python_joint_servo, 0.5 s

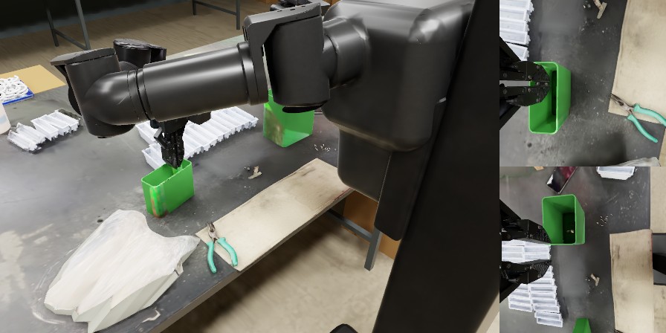R joints -97 -46 87 -90 1 -49 86, 454 -151 300, 8 10 -99, -5 99 9, 30. L joints -79 58 -91 -98 -20 -33 -74, 413 245 123, 1 0 -100, -26 97 0, 7. Camera -404 630 740, 64 -50 -58, -62 -79 0
right.servo_j([-1.687, -0.796, 1.511, -1.569, 0.025, -0.852, 1.508])
right.gripper.move(0.030)
left.servo_j([-1.382, 1.019, -1.588, -1.702, -0.342, -0.575, -1.296])
left.gripper.move(0.007)

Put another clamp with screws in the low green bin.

right.gripper.move(0.031)
left.servo_j([-1.342, 1.011, -1.608, -1.662, -0.403, -0.587, -1.230])
left.gripper.move(0.000)
